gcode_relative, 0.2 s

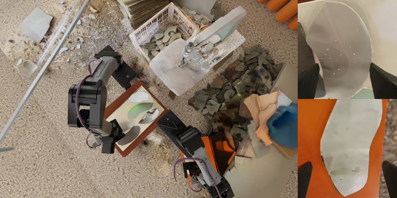R -40 -511 -467, -6 -8 -100, -82 57 0, 87. L -231 1 -171, -16 4 -99, 18 98 1, 61. Camera -91 -108 747, 12 13 -98, 74 -68 0

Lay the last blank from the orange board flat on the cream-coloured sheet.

T1 G91 G1 X0.2 Y1.3 Z-5.5 A0.0 B0.0 C0.0 S87.0
T2 G91 G1 X1.6 Y1.6 Z-4.7 A0.7 B-0.3 C-0.3 S20.7
